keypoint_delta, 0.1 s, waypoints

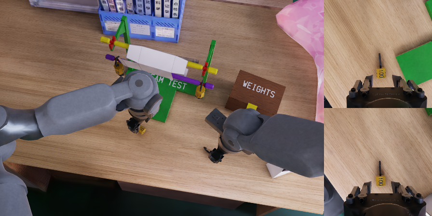R 174 1112 309, -6 99 8, 70 -1 71, 43. L -68 1113 404, -4 100 6, 66 -2 75, 44. Camera 1163, 0 92 39, 100 0 0

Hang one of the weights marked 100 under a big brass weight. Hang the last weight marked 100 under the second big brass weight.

R499504502503500489507501497 L501504503502501499500499488
